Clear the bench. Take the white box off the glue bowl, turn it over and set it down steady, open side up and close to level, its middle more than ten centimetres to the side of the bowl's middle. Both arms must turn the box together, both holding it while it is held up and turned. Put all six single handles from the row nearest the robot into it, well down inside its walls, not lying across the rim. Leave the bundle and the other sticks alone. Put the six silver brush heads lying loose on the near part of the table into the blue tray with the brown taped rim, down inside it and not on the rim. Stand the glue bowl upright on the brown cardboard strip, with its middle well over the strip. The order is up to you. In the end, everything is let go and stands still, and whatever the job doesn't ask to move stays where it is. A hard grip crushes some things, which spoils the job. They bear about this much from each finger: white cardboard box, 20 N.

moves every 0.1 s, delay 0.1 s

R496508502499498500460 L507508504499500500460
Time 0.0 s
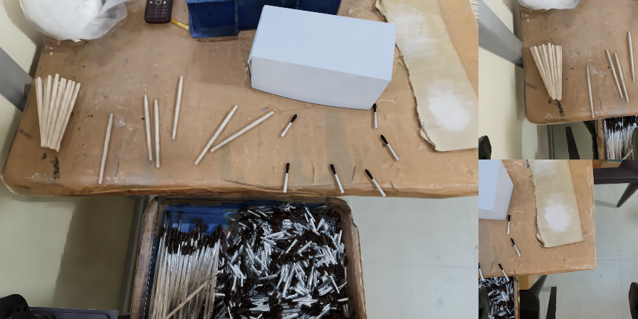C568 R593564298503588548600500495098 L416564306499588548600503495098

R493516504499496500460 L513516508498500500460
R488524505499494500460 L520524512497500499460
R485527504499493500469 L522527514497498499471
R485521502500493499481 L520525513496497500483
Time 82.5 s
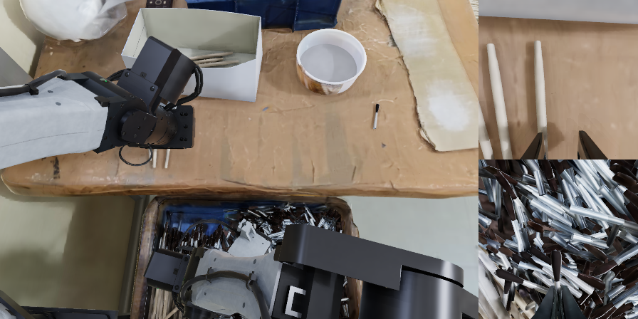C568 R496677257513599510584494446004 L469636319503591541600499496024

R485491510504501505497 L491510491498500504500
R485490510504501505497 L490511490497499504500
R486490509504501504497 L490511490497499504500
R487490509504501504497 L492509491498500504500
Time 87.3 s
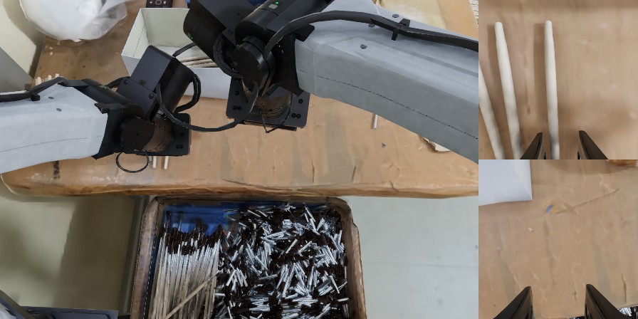C568 R509615315506595531599499484037 L466638316500592539600502496024

R516513538497488493500 L500502500
R513515529496491494500 L500502500
R513517527496490494500
R513518530496488494500
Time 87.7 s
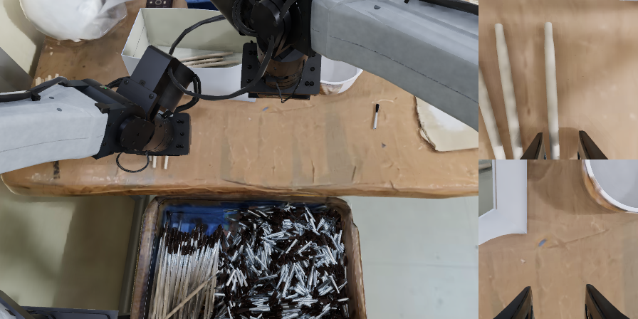C568 R514613326507594533600496491037 L466638316500592539600502496024

R516518537496487495500
R513520528495490495500
R512521527495489496500
R512522529495488496500
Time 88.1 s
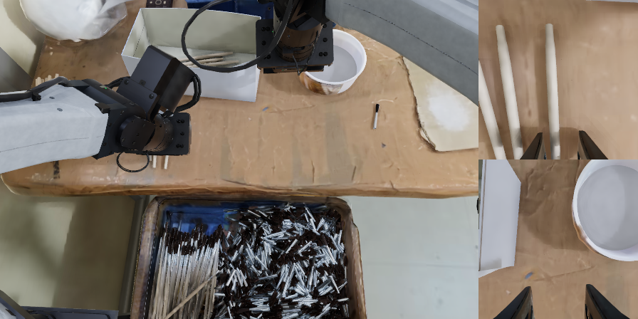C568 R519613337507593536600493499037 L466638317499592539600502497024

R515523535495487497500
R519530535495487497500
R517536530494488497500
R509535519494489498500
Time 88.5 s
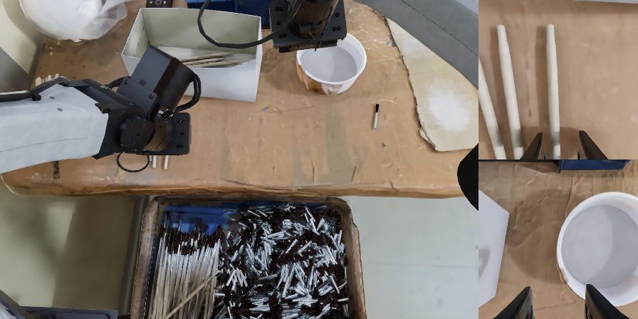C568 R525614348506593537599490507037 L466638317499592540600502497024

R503539509495492499500
R500539501495494500500
R502542494493496499500
R505542491492497499500
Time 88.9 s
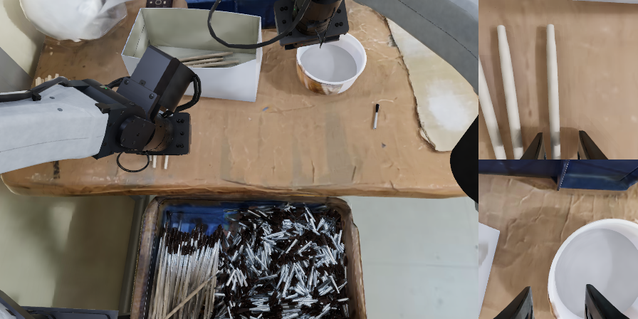C568 R526619354505592539599490513037 L466638317499592540600502497024

R505538494493497499500
R505535494493498499500
R505532494493498500500
R504530494493498500500
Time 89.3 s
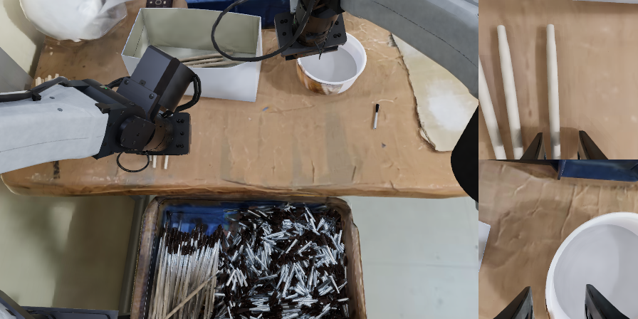C568 R527624353505592538598489514037 L466638317499592540600502497024

R501530493493498499500
R498530494494499499500
R496531494494499499500
R495532493494499498500
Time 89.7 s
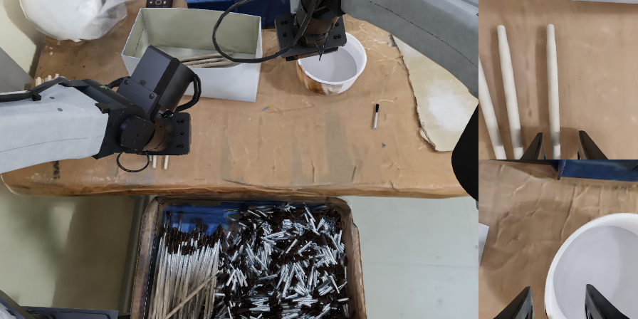C568 R527625354504592539599490514037 L466638317499592540600502497024

R497533493494499498500
R498533493494499498500
R499533492493499498500
R500533491492499497500
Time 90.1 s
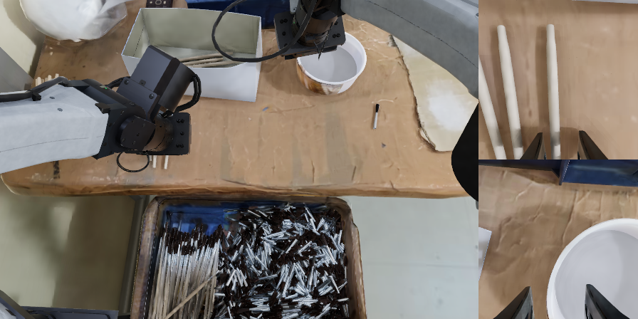C568 R526624355503592540599490514037 L466638317499592540600502497024

R500533491492499497500
R499533491493499497500
R499527492494499498500
R499516493496499499500
